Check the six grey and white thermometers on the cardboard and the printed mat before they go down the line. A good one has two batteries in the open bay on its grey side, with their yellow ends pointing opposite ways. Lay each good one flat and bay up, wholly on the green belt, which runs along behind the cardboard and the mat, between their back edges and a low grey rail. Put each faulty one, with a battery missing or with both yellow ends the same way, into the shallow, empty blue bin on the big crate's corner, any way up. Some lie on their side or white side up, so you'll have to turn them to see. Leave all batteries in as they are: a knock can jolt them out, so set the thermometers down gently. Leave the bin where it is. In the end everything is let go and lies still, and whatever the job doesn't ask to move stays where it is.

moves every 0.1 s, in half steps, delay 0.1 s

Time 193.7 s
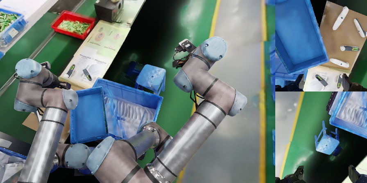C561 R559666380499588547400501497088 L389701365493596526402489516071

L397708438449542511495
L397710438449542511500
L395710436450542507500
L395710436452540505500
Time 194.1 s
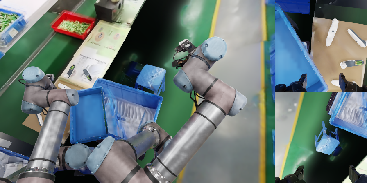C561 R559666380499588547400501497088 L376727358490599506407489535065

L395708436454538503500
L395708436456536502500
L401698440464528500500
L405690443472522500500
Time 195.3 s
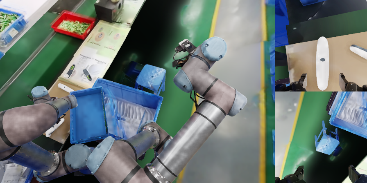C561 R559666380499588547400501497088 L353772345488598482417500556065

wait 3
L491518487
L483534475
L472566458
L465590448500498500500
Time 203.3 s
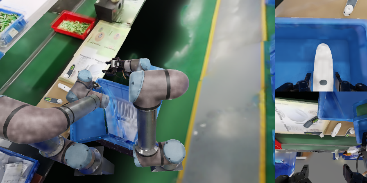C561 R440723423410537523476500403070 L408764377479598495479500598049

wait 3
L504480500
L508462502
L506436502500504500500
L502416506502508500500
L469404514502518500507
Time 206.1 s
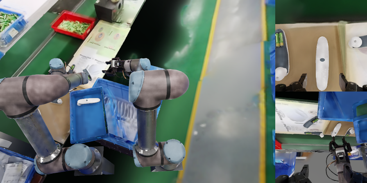C561 R440723423410537522476500403070 L359773416481598509543500590066

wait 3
L488516505
L473534511
L455566520
L443594525
L449596521
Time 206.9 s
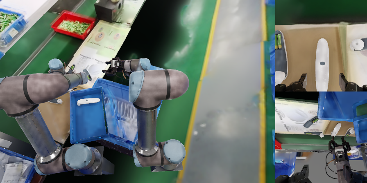C561 R440723423410537522476500403070 L355777417481598509543500590066

L459592518
L471574512
L482558507
L490540503
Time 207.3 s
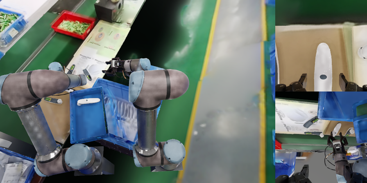C561 R440723423410537522476500403070 L350788419481598509543500590066

L494526502
L498514502502500500460
L498508502502500500460
L500504500500500500460
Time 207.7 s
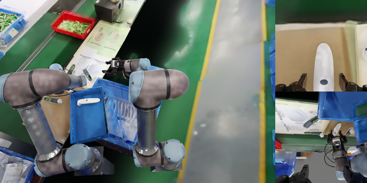C561 R440723423410537522476500403070 L349790420481598509543500590066

hold
L500502498500500500460
L500500498500500500462
L500500498500500500468
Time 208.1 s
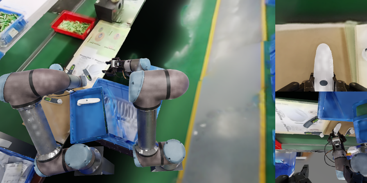C561 R440723423410537522476500403070 L349791420481598510543500590033

L500500498500500500468
L500482498500500500468
L500462498
L520426503496500494490
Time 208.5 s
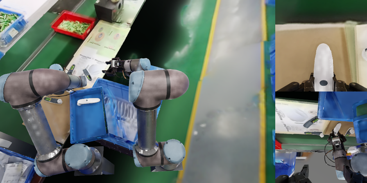C561 R440723423410537522476500403070 L349790419481598509543500590033

L539392510497498488490
L577368520492494469490
L611350528488490455490
L638344534483484441490
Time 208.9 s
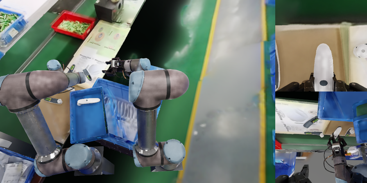C561 R440723423410537522476500403070 L355778421488599507541499591033

L658340537480482431490
L670338539476480425490
L676338540472480422490
L678338540472482424490
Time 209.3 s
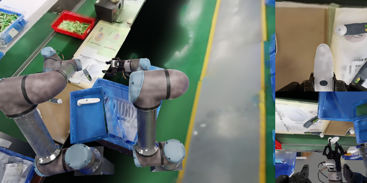C561 R440723423410537522476500403070 L374761425517598498534496594033

L678338542472482428490
L666346539475486443490
L656358539478488455490
L624386531486492469490
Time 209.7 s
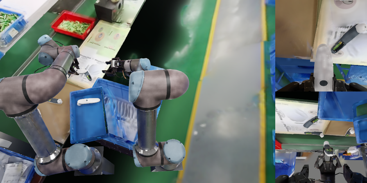C561 R440723423410537522476500403070 L395742430544589489526498597033

L599410524491496481490
L565440516497498490490
L540460508
L522472505
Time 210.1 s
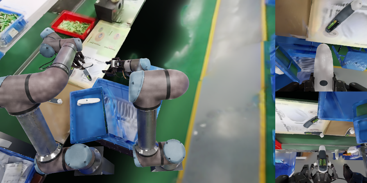C561 R440723423410537522476500403070 L405733433551585487524500597033

L512482503
L506486500
L504490500
L502492500
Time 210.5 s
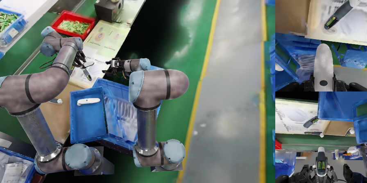C561 R440723423410537522476500403070 L407732433552585487524500597033

L502494500
hold
hold
hold
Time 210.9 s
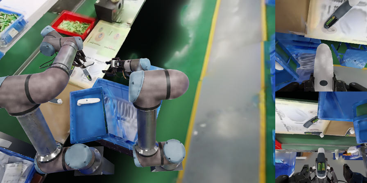C561 R440723423410537522476500403070 L407731433552585487524500597033

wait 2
R484494505498500496500
R469488510498500494500
R435472524497500484489
R404458537495500474489
R386468542494500472489
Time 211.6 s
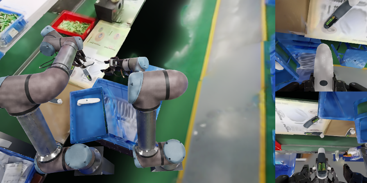C561 R435722425412541522476500403070 L407731433552585487524500597033

R378484541494500470490
R382510536495500478500
R386534530497500486500
R407540523498500492500
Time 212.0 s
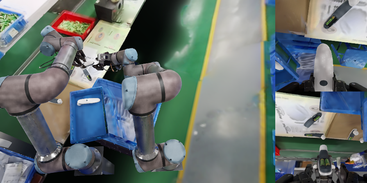C561 R421720430417551521476500403060 L407731433552585488524500597033

R425538518
R449528511
R470518506
R484510503500500500460
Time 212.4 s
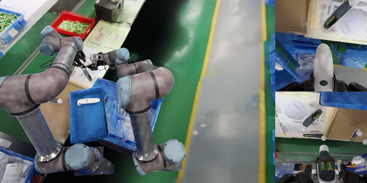C561 R413724432418553521476500403060 L407731433552585487524500597033

R492504502500500500460
R496502500500500500460
hold
R500500500500500500460
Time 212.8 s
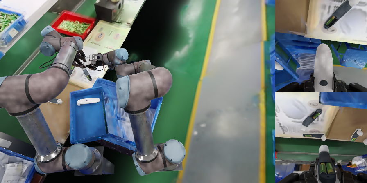C561 R412725432418553521476500403036 L407731433552585487524500597033

R500500500500500500464
R500500500500500500464 L500500500500500500531
R500500500500500500464 L500500500500500500531
L500500500500500500531
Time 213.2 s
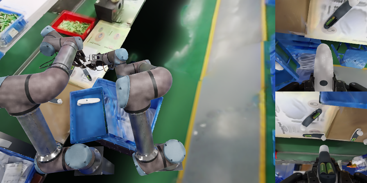C561 R412725432418553521476500403036 L407731433551585487524500597033

L500500500500500500531
R502500500472518506490 L500498502500500500525
R502500500445534513490 L498496502500502500510
R502500500406560525490 L498496502
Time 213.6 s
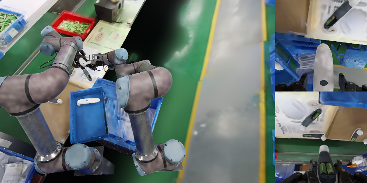C561 R412725432418553521472495404036 L407731433551585487524500597064

R500498500376580531490 L498496502
R500498500354594538490
R500498500341602541490
R500498500333608543490
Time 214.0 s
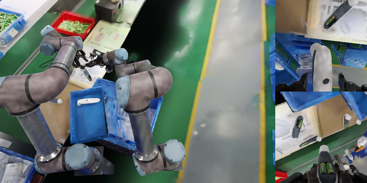C561 R412725432418553521449447432036 L407731433551585487525500597063

R502498500325614544490
R502498502317618546490
R502498502311622550490
R502498502303628551490
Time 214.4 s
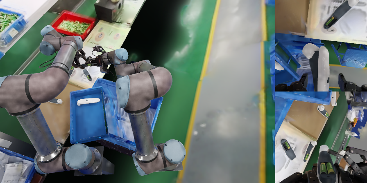C561 R412725432418553521445417495036 L406730433551585487525500597063

R502498502295632553490
R502500502287638554490
R502500502278642558490
R502500502291636554490
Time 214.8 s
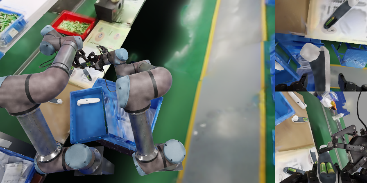C561 R412725432418553521468427560036 L406730433551585487525500597063

R502500500303628551490
R502498500337606543490
R502500500370584533490
R502500500402562525490
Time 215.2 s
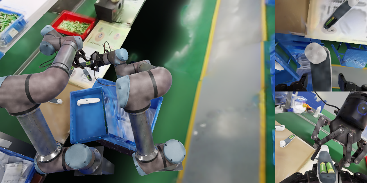C561 R412725432418553521506472596036 L406731433551585487525500597063

R502500500435542516490
R502500500463524510490
R502500500482512505490
R502500500492506502490
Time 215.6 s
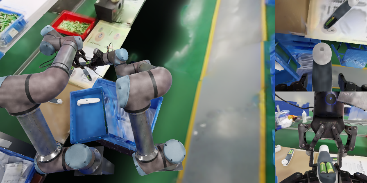C561 R412725432418553521524499597036 L406731433551585487525500597063

hold
hold
hold
hold
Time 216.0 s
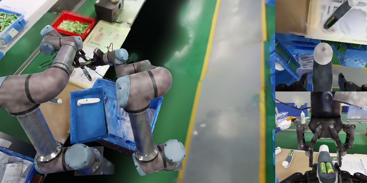C561 R412725432418553521525501597036 L406731433551585487525500597063

hold
hold
hold
hold
hold
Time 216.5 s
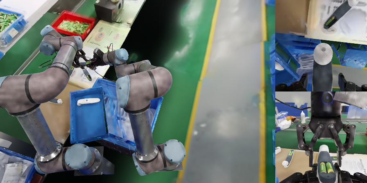C561 R412725432418553521525500597036 L407731433551585487525500597063

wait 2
L500496498
L498494498
L498494498
L498494498
L498494498500498502460
L498496500500498502460
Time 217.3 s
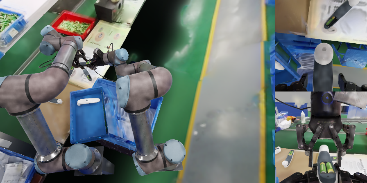C561 R412725432418553521525500597036 L407730433551585487525500597063

L498496500500498502460
hold
L500500500500500500460
L500502500500500500464
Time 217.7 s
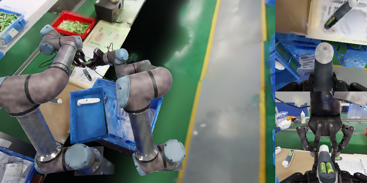C561 R412725432418553521525500597036 L406730433551585487524500597033

R500500500500500500535 L500502500500500500468
R500500500500500500535 L500502500500500500468
R514492497500500500535 L500502500500500500468
R528482494500500500535
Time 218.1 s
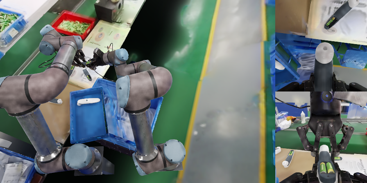C561 R412725432418553521525500597041 L406730433551585487524500597033

R561462485500500500529 L484512505
R587444477500500500512 L467522508
R606452470502500508500 L443552519502500502490
R614466464503498516500 L422578530502500506490
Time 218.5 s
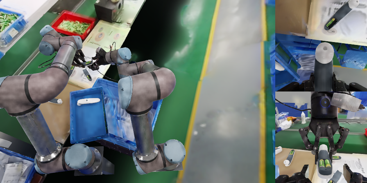C561 R420720430418553521525500597070 L404731434551585487524500597033

R616498458507498524500 L398608538503500514490
R615526454508498531500 L377632543505500520490
R597534457506500528500 L350634536507500526490
R580534464505500522500 L328630527508500531490
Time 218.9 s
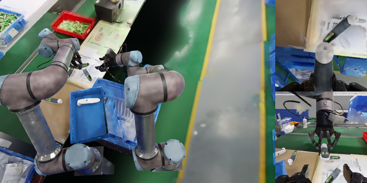C561 R433720426413544522524500597070 L391744438545588489524500597033

R554528473503500514500 L309614515508500533490
R533518484502500508500 L297600507508500533490
R517512491 L288588498508500535490
R508508494 L284578494508500535490
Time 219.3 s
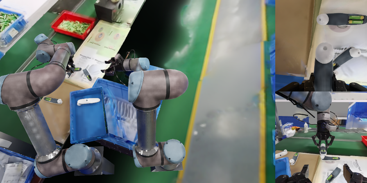C561 R439722423410538523524500597070 L369758440533594492524500597033

R504506496 L280572492508500535490
R502504498 L278568490508500535490
R502504498 L276566490508500533490
L276566490506500532490
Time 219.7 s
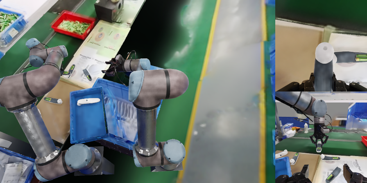C561 R440723423410538523524500597070 L342766439519598496524500597033

L276566490506500530490
L276566490506500528490
L278570488507500524490
L278572488505500522490
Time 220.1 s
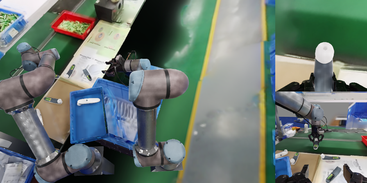C561 R440723423410538522524500597070 L316774438507600499525500597033

L298580489503500516490
L316586490501500510490
L360586492
L400584492
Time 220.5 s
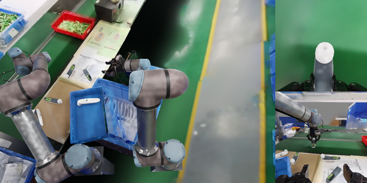C561 R440723423410538522524500597070 L292783437500600500525500597033

L438572493
L466562494
L482548497
L490538499
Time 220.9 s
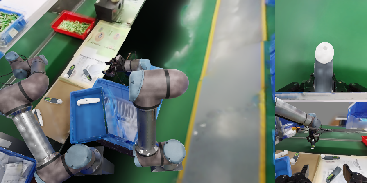C561 R440723423410538522524500597070 L285792436500600500525500597033

L494526500
L496516500
L498510500500500500521
L498506500500500500521
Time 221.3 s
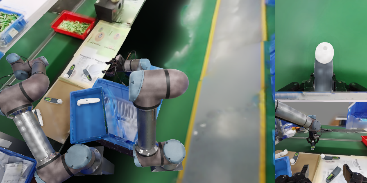C561 R440723423410538522524500597070 L284794437500600500525500597033

L498504498500500500521
L498502498500500500521
L500500498500500500518
hold
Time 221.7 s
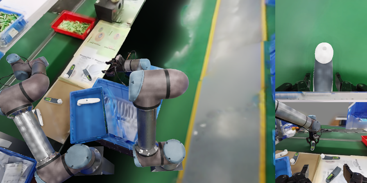C561 R440723423410538522524500597070 L284795436500600500525500597054

hold
hold
hold
hold
hold
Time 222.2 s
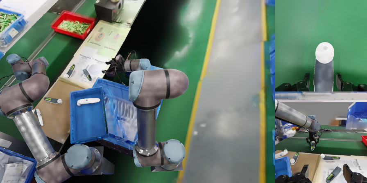C561 R440723423410538522524500597070 L284795436500600500525500597054

L500496502
L500496504
L500496504
L500496502
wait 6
L500482500
L500460500
L506438494
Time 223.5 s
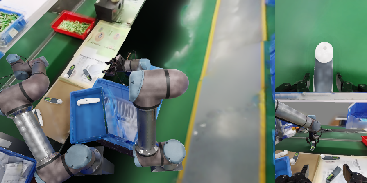C561 R440723423410538522524500597070 L284794436500600500525500597054

L513424489
L546420461500500500506
L580422430500498500506
L618434400500498500511
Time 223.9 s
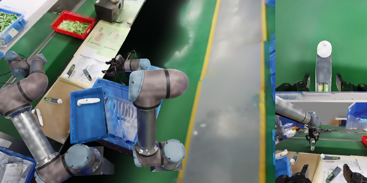C561 R440723423410538522524500597070 L287784434500600500525500597054

L643446380500498500511
L662458363500498500506
L670468355500498500506
L675474349
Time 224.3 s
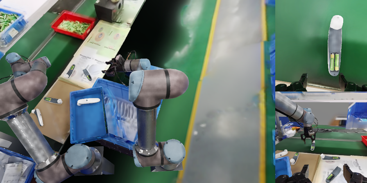C561 R440723423410538522524500597070 L305777420500600500524500597065

L677478348
L670482353
L662484361
L631490385
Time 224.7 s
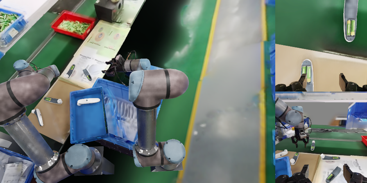C561 R440723423410538522524500597070 L325774402500600500523500597066

L601492409
L565496440
L540498464
L521500481
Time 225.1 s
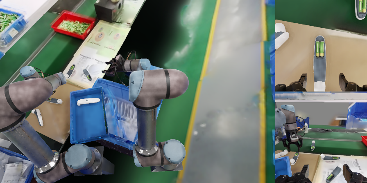C561 R440723423410538522524500597070 L337773392500600500523500597066

L511502491
L504502494
L502502496
hold
